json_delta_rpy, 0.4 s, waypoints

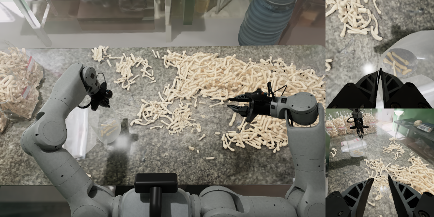R 398 -294 371, 38 75 -54, 89 -45 0, 32. L 486 256 182, -5 -20 -98, -97 25 0, 4. Camera -23 -37 1195, 44 2 -90, 0 -100 -2

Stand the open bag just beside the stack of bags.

{"right": {"position": {"x": 0.0, "y": 0.1, "z": -0.2}}, "left": {"position": {"x": 0.7, "y": 0.2, "z": -6.1}, "rotation": {"roll": 0.0, "pitch": -0.1, "yaw": 0.1}, "grip": 0.02}}
